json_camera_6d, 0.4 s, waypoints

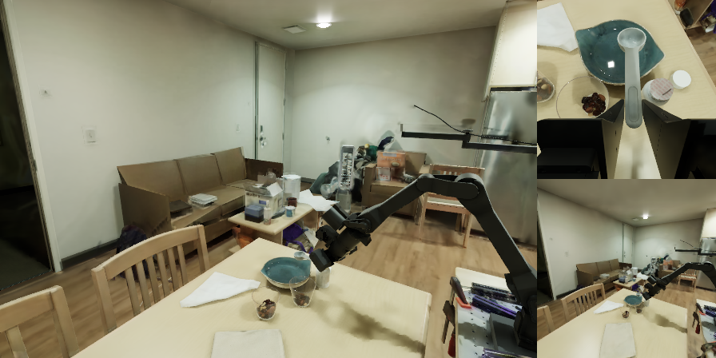R 185 284 919, -39 67 64, 76 -16 63, 18. Camera 624, 1 -97 -25
{"arm": {"position": [0.185, 0.284, 0.919], "rotation": [-0.522, -0.727, 0.446, 0.761, -0.161, 0.628], "gripper": 0.018}}

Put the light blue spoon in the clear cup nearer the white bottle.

{"arm": {"position": [0.161, 0.278, 0.848], "rotation": [-0.483, -0.495, 0.722, 0.829, 0.006, 0.559], "gripper": 0.011}}
